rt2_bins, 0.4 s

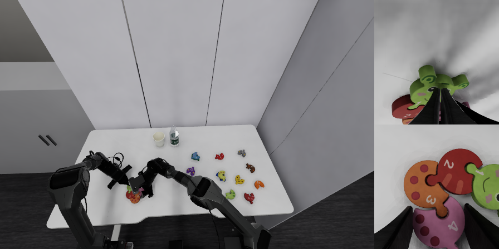R 255 203 21, -24 46 -85, 87 49 2, 49. L 303 270 27, -19 -51 -84, 67 -69 27, 0. Camera -81 -15 880, 69 -4 -72, -5 -100 1

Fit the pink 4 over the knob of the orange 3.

0 128 128 126 134 136 129 98 128 128 128 128 128 128 255
